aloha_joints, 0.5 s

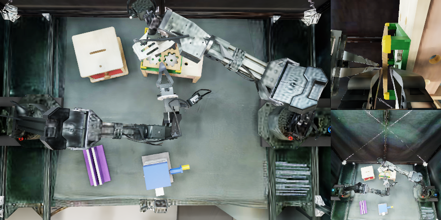R joints -26 30 -35 0 85 32, 225 17 189, 8 14 -99, -55 83 7, 0. L joints -4 45 -10 85 98 -35, 181 -2 159, 100 9 2, 2 0 -100, 13. Camera -2 2 884, 6 -2 -100, 0 -100 2
[-0.069, 0.792, -0.181, 1.486, 1.716, -0.610, 0.20, -0.455, 0.520, -0.606, 0.001, 1.481, 0.551, 0.00]

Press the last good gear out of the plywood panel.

[-0.069, 0.792, -0.181, 1.487, 1.715, -0.610, 0.22, -0.531, 0.577, -0.627, 0.019, 1.423, 0.486, 0.00]
